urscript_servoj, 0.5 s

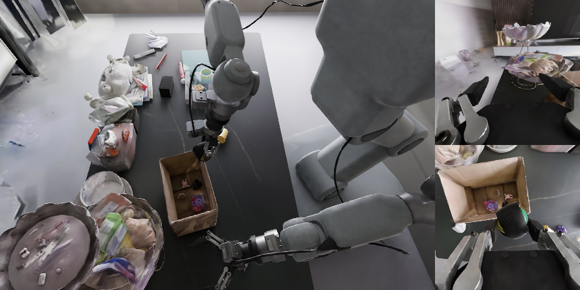R joints 2 49 -65 115 136 3 78, 390 -97 210, 24 -4 -97, -20 -98 -1, 56. L joints 76 -75 -21 -90 -15 -4 1, 535 208 180, 95 -15 -26, -14 -99 3, 100. Camera 502 323 894, -20 -52 -83, -94 35 0
servoj([0.0311, 0.8510, -1.1334, 2.0089, 2.3748, 0.0581, 1.3624]) # right
rq_move(114) # right
servoj([1.3228, -1.3037, -0.3682, -1.5631, -0.2553, -0.0766, 0.0202]) # left
rq_move(0) # left

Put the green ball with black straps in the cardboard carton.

servoj([0.1149, 0.9815, -1.1882, 1.8631, 2.3975, 0.0256, 1.3133]) # right
rq_move(217) # right
